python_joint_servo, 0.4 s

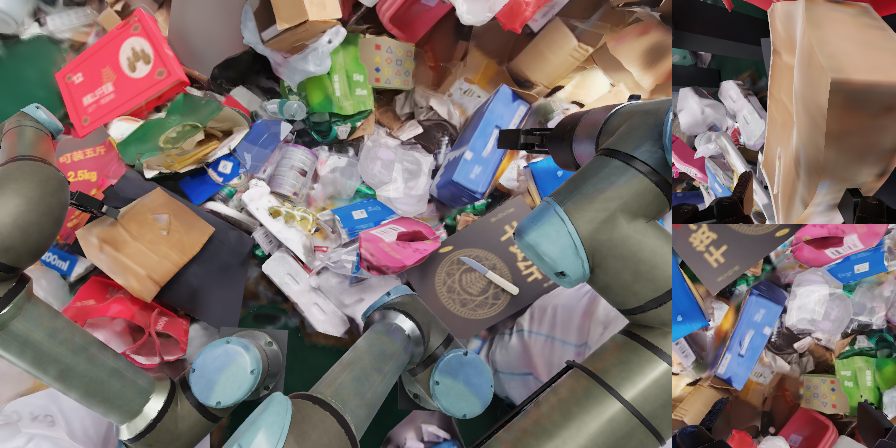R joints 44 -127 111 -97 -71 -41, 373 -279 726, 49 -2 -87, 1 100 -2, 88. L joints 136 -43 75 -75 -113 70, 347 610 312, -20 -75 -63, 14 62 -78, 60. Camera 62 18 1253, 29 1 -96, 5 -100 0
right.servo_j([0.771, -2.219, 1.941, -1.685, -1.236, -0.710])
right.gripper.move(0.088)
left.servo_j([2.366, -0.746, 1.315, -1.316, -1.966, 1.215])
left.gripper.move(0.060)

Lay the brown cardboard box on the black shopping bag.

left.servo_j([2.359, -0.783, 1.347, -1.378, -1.945, 1.183])
left.gripper.move(0.088)
